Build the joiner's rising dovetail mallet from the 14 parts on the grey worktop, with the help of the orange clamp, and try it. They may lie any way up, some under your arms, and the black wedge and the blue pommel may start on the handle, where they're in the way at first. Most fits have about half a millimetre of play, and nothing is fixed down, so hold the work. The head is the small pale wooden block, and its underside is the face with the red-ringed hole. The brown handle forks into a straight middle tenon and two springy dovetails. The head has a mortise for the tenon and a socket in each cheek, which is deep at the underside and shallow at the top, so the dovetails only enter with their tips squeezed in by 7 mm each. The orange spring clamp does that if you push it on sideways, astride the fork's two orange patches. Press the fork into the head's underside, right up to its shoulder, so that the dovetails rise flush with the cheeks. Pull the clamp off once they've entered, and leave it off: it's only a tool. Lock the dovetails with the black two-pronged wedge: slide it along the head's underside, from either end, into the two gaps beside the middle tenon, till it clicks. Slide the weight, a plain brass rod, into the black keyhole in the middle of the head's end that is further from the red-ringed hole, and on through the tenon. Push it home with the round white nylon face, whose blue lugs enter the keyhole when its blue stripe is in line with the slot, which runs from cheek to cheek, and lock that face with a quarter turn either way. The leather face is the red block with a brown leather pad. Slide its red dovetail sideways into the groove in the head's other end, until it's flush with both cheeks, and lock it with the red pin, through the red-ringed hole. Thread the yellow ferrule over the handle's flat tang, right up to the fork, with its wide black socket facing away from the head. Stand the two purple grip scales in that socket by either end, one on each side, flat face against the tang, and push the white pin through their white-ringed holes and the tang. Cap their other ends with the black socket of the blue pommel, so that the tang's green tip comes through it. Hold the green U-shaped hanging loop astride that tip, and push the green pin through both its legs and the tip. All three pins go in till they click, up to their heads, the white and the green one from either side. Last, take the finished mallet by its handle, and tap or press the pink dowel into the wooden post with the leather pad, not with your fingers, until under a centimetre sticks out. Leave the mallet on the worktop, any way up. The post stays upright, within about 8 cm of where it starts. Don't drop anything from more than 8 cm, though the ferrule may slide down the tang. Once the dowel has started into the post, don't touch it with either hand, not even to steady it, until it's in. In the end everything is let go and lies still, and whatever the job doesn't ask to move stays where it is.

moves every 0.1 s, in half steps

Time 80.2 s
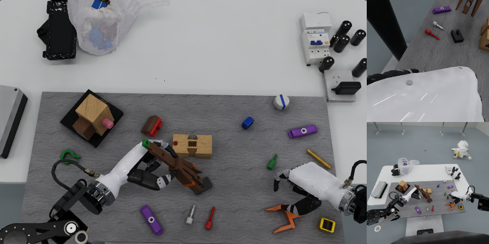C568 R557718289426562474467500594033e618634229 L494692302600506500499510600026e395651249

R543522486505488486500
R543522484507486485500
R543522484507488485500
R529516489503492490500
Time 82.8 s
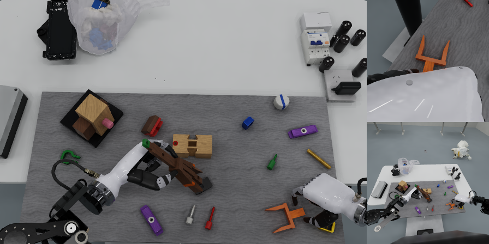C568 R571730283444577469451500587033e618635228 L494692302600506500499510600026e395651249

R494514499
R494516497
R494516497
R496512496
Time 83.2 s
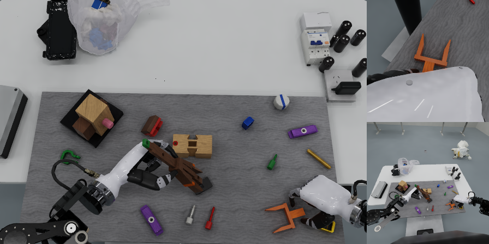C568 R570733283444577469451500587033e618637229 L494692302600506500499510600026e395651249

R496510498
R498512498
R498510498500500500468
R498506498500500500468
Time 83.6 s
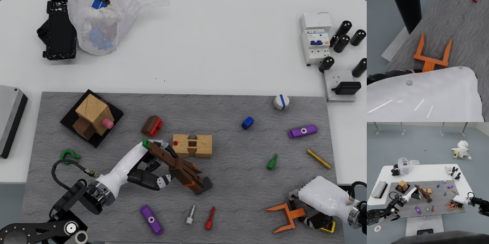C568 R570734282444577469451500587019e618638229 L494692302600506500499510600026e395651249

R498502500500500500485
R500502500500500500485
R500502500500500500485
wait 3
R500474498
R500444498
R488434521502504500490
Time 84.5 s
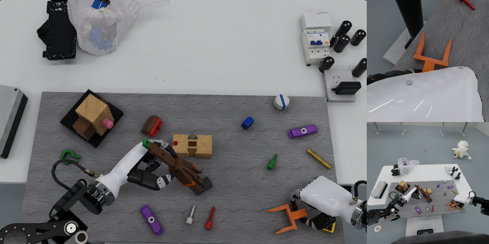C568 R569728282444577468451501587019e618634228 L494692302600506500499510600026e395651249

R474442543502508500490 Le499514486
R464444548502508502490 Le498518482
R479464528 L499510492
R477470532502504502490
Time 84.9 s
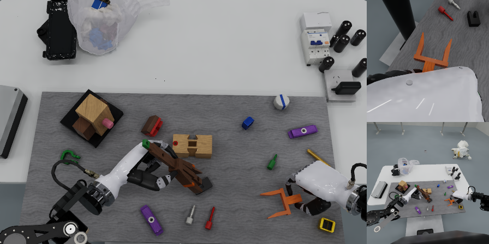C568 R564720289443577471456500590019e618632229 L494692302600506500499510599026e395653247

R468470543500508500490
R455460554502508502490
R467472533 Le500518480
R469472535502504502490 Le500520480
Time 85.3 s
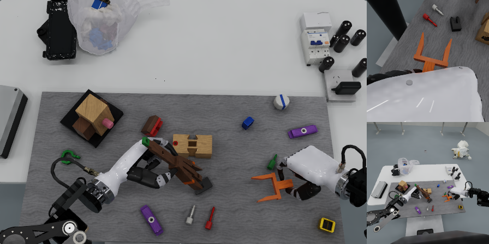C568 R558714297441577474461500592019e617633233 L494692302600506500499509600026e395654246

R462470546500508500490 L499508494
R451460555502508502490
R467472533 L498496504
R469474535502504502490 L499496516505500510490
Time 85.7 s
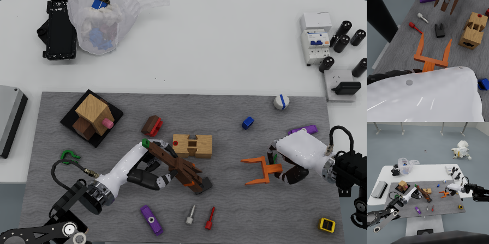C568 R551709305440577478465500594019e615635239 L494692302600507501499510600026e395654245

R462472546500510500490 L498498526504502518490e505498512
R451462555502510502490 L501490532506504520490e508494517
R467474535 L502496520503504512490
R467476535502504502490 L502494524503504514490
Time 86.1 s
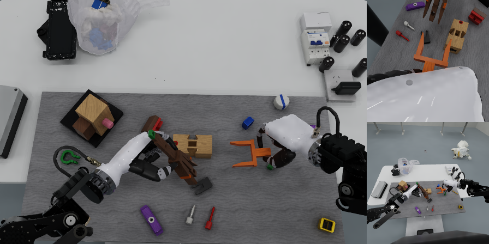C568 R545704313439577481471500596019e611637245 L494692307598519498500508600026e397653249

R460474544500508500490 L501494532504502520490
R449466551502508502490 L503490536506504522490
R446476545502508502490 L512488543508504525490
R443488539500506500490 L519484552509504529490
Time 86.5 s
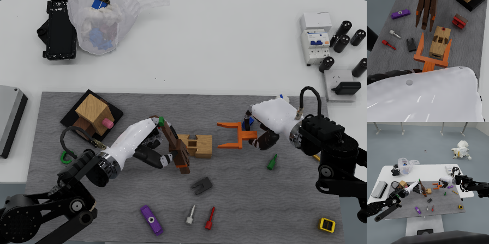C568 R536700322438577486477500597019e605639253 L494692314593536497501505600026e400649256

R452504523 L533480551510504525490
R465514509 L538482545510504521490
R476518502 L535486531505504516490
R488512499 L530490523505502510490
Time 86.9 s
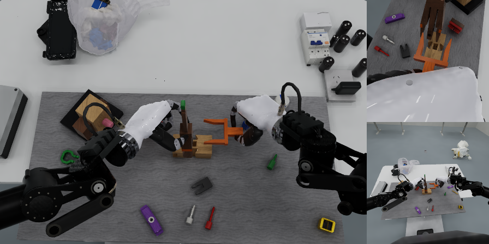C568 R529702324438577486477500597019e600642258 L500689322587548497503501600026e408645265

R496504498 L524500520505500506490e531480527
L519502514503500506490e524478524
L511494515
L507504505
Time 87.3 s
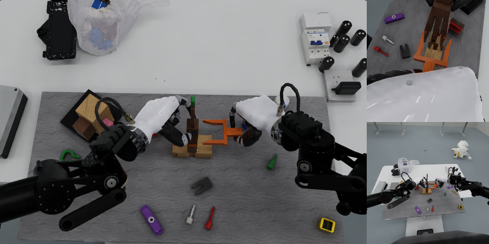C568 R529703324438577486477500597019e600642258 L504690324586551498503499600026e412642269

L500514502
L500512502e505490506
L500512502e507486507
L503502508
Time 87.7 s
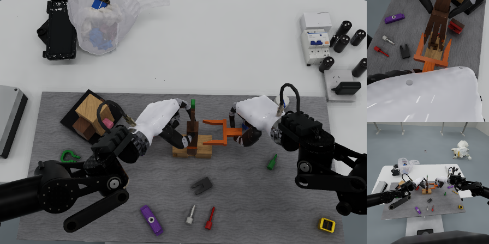C568 R529703324438577486477500597019e600642258 L504693324586551497503500600026e413641270

L502504504
hold
hold
hold
hold
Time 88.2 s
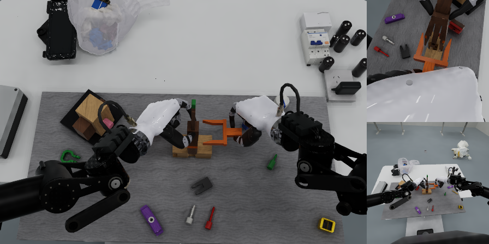C568 R529703324438577486477500597019e600642258 L504693324586551498503499600026e414641270

hold
hold
hold
R488502497494504499490
R475506494486506497490
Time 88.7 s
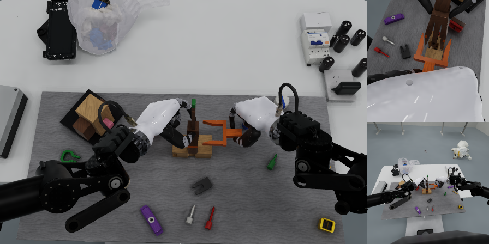C568 R528704324438577484480504598019e598642259 L504693324586551498503499600026e414642270

R464502497490502499490
R464496503
R464496501
R464496501
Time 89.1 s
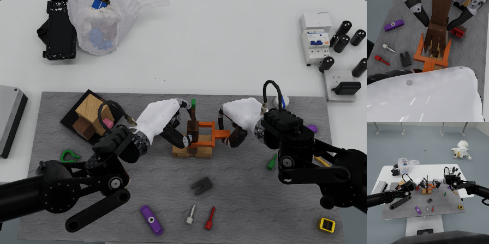C568 R522704324439577483480507598019e594643263 L504693324586551498503499600026e414642270

R466498503e480488518
R466500501e478484518
R474504500
R480510500
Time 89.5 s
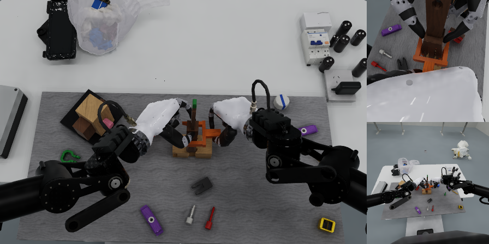C568 R516704324438577483481506598018e590642265 L504694324586552498503499600026e414642270

R488514499
R494518497
R498516496
R500516496e497488506
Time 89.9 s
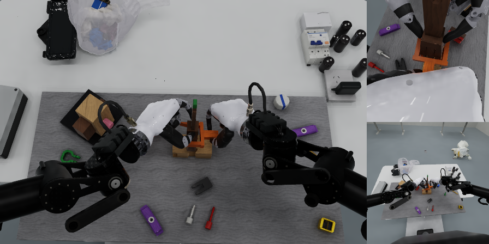C568 R515707324438577483481506598018e589643266 L504694324586552498503499600026e414642270

R498516498e495486507
R500512500
R500508498
R500504498
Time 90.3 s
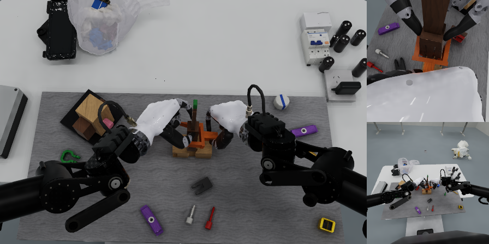C568 R515709324438577483480506598018e588642266 L504694324586551498503499600026e414642270

R500504498
hold
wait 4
R500502500503502488490
R500504500506504477490
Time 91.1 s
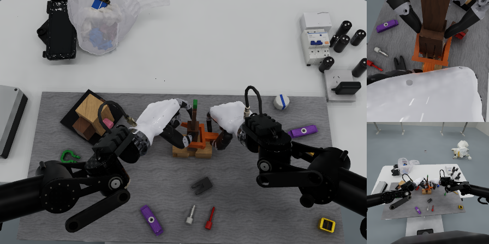C568 R516710324442580485482506598018e586640268 L504694324586551498503499600026e414642270

R496502498508504473490
R498500496508504473490
R498494500506500483490
R498490504505498491490
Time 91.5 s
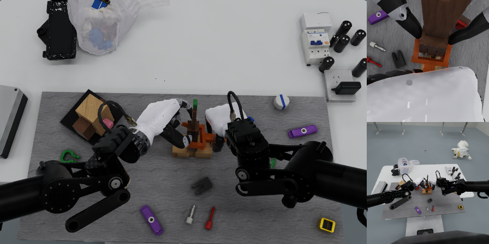C568 R516711323454588489486505599018e578628273 L504693324586551498503499600026e414642270

R498496502e494488503
R498496500
R498496500
R496496500
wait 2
R498498500501500492490
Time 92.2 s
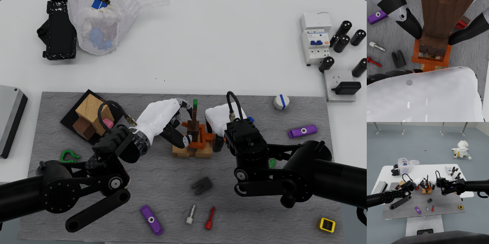C568 R516710323455589489486505599018e575626273 L504693324586551498503499600026e414642270

R500498500504502482490
R500498502508500475490e402426509
R500498504508500473490
R500496504507500471490
